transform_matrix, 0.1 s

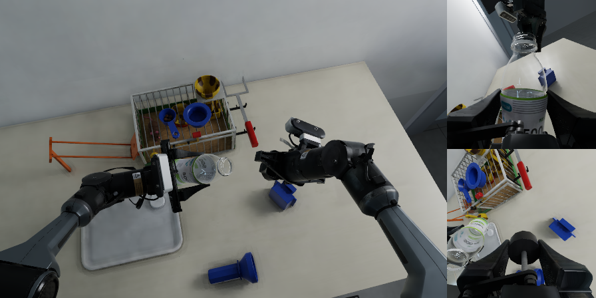R 336 -213 202, 37 33 -87, -31 -84 -45, 46. L 378 -52 190, 11 -97 -22, -89 1 -46, 69. Camera 68 -40 864, 46 -10 -88, -21 -98 0
right matrix: 0.875 -0.308 0.373 0.336 -0.435 -0.837 0.332 -0.213 0.210 -0.453 -0.867 0.202; gripper: 0.046
left matrix: -0.449 -0.887 0.106 0.378 -0.244 0.007 -0.970 -0.052 0.860 -0.461 -0.220 0.190; gripper: 0.069

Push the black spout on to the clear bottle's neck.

right matrix: 0.837 -0.347 0.422 0.338 -0.530 -0.706 0.470 -0.172 0.134 -0.617 -0.775 0.261; gripper: 0.030
left matrix: -0.448 -0.888 0.106 0.377 -0.244 0.008 -0.970 -0.052 0.860 -0.461 -0.220 0.189; gripper: 0.054
